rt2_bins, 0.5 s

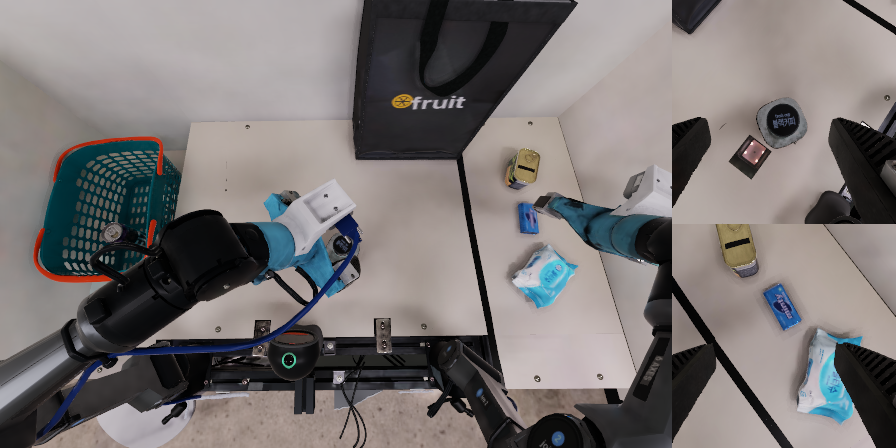R 258 -485 331, 40 -27 -88, -57 -82 0, 93. L 226 -34 373, 28 -44 -85, -83 -56 2, 93. Camera 112 -43 812, 30 0 -95, -1 -100 0

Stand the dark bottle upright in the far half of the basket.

0 128 128 128 128 128 128 0 129 124 120 129 128 126 0
